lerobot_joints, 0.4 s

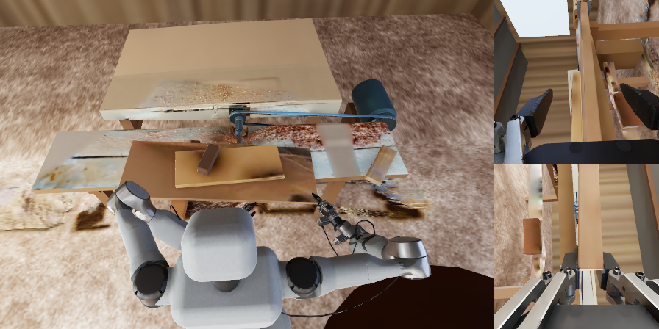R joints -151 -5 56 87 -25 17 69, 437 -395 11, 85 53 4, -1 -7 100, 20. L joints 158 62 -66 -121 -5 39 -58, 374 -110 40, 62 -79 -5, -5 2 -100, 80. Camera -177 -48 1177, 57 -3 -82, -5 -100 0
{"right_j1.pos": -150.9, "right_j2.pos": -5.3, "right_j3.pos": 55.6, "right_j4.pos": 86.8, "right_j5.pos": -25.0, "right_j6.pos": 17.5, "right_j7.pos": 69.4, "right_grip.pos": 20, "left_j1.pos": 158.0, "left_j2.pos": 62.5, "left_j3.pos": -65.8, "left_j4.pos": -120.8, "left_j5.pos": -5.5, "left_j6.pos": 38.8, "left_j7.pos": -57.6, "left_grip.pos": 80}

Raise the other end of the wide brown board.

{"right_j1.pos": -150.9, "right_j2.pos": -5.1, "right_j3.pos": 55.5, "right_j4.pos": 86.4, "right_j5.pos": -26.0, "right_j6.pos": 18.1, "right_j7.pos": 69.9, "right_grip.pos": 64, "left_j1.pos": 157.9, "left_j2.pos": 68.2, "left_j3.pos": -66.2, "left_j4.pos": -118.8, "left_j5.pos": -12.5, "left_j6.pos": 41.3, "left_j7.pos": -60.8, "left_grip.pos": 79}
